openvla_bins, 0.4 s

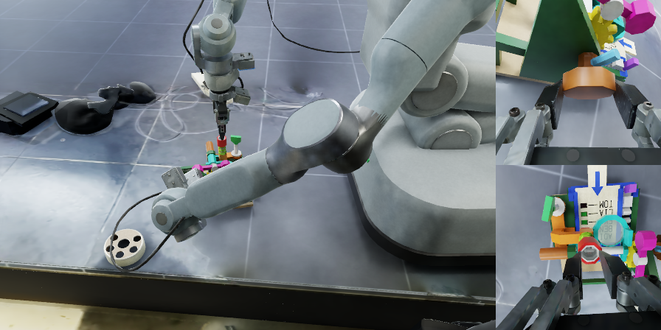R -75 -87 1132, -1 76 65, 18 64 -75, 21. L -81 80 1084, 21 -5 98, 84 -50 -21, 48. Camera 873, 0 -76 -65

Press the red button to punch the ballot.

128 135 134 128 128 128 51 128 128 128 128 128 128 103
